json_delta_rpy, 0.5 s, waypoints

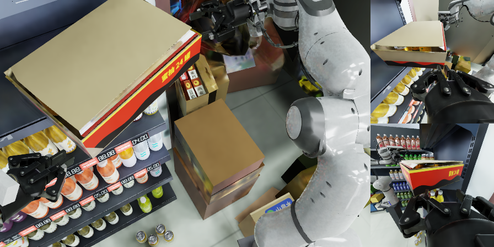R 634 -176 31, -2 99 -13, 100 2 -2, 88. L 297 228 69, 57 -67 -48, -77 -63 -5, 19. Camera -12 47 660, 47 -14 -87, -29 -96 0

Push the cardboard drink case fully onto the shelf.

{"right": {"position": {"x": -54.9, "y": -22.0, "z": 8.6}, "rotation": {"roll": -2.5, "pitch": -1.1, "yaw": -10.8}}, "left": {"position": {"x": -26.1, "y": -46.9, "z": -15.3}, "rotation": {"roll": 6.7, "pitch": 8.9, "yaw": 13.6}, "grip": 0.04}}
